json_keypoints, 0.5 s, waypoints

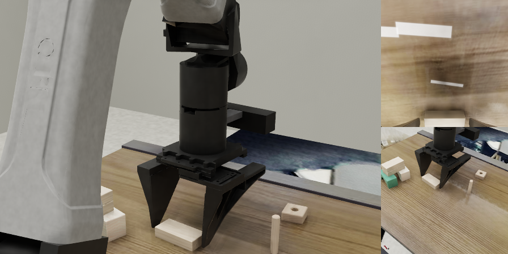R 303 58 18, -2 0 -100, -15 -99 0, 74. Camera -187 -228 337, 83 46 -32, 48 -87 0
{"arm": {"points": [306.0, 58.3, 137.9, 310.3, 104.7, 17.8, 296.6, 11.7, 18.1]}}

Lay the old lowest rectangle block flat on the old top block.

{"arm": {"points": [305.4, 58.4, 136.0, 308.3, 91.7, 15.9, 298.5, 25.4, 16.0]}}
